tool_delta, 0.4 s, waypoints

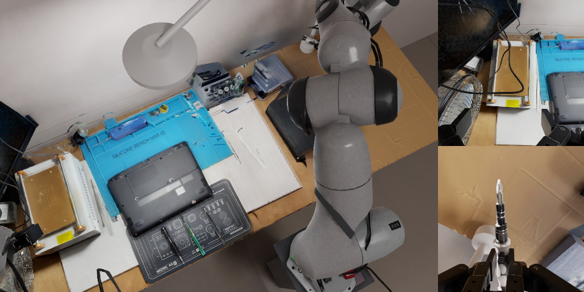R 359 1109 789, -29 94 21, -50 4 -87, 18. L -452 832 87, -19 89 41, 90 -2 44, 88. Camera 1201, 0 94 34, 100 0 0

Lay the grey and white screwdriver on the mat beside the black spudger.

R501582475485501475482
